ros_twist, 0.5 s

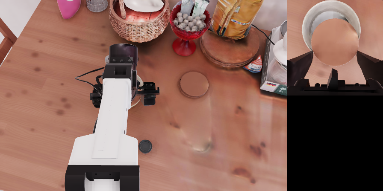R 456 108 83, 29 7 -95, 27 -96 2, 81. Camera 139 -14 766, 44 10 -89, 23 -97 0

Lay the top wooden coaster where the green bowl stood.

twist: {linear: {x: -0.058, y: 0.096, z: 0.000}, angular: {x: 0.01, y: 0.00, z: 0.22}}
gripper: {position: 0.060}
